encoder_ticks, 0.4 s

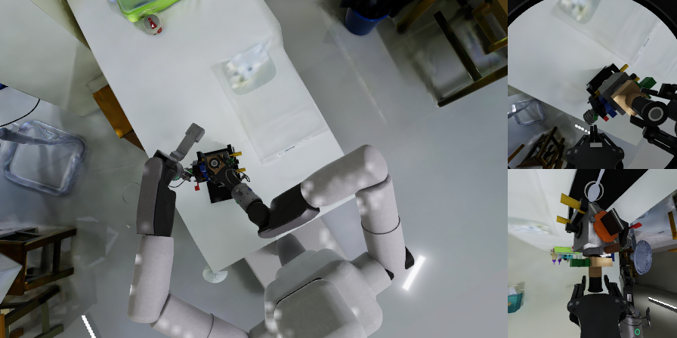R joints 121 9 -129 -114 -35 25 57, 487 37 266, 84 16 -51, -19 98 -1, 44. L joints -108 21 118 -66 -48 61 -65, 526 142 216, 0 -1 -100, -90 -44 0, 0. Camera 352 -34 1318, 5 -2 -100, -55 -84 -1
3425,2152,583,746,1653,2335,2700,44,818,2291,3393,1302,1507,2737,1305,0

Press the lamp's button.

3464,2169,605,679,1668,2351,2734,44,818,2291,3393,1302,1507,2737,1305,0
